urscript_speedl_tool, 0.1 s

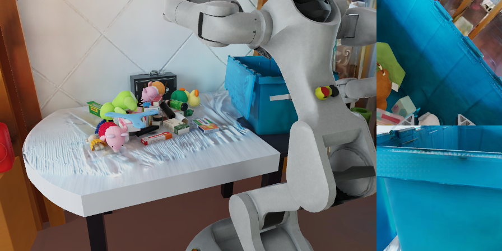R 435 393 1305, -36 34 87, 92 1 39, 119. L 420 233 1492, 70 60 39, 71 -50 -50, 36. Camera 611, 0 38 93, 100 -1 0

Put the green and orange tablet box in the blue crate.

speedl(in_tool([0.000, 0.000, 0.000, 0.00, 0.00, 0.00]), a=5) # right
rq_move(3) # right
speedl(in_tool([-0.011, -0.070, -0.140, 0.21, -0.10, -0.22]), a=5) # left
rq_move(152) # left
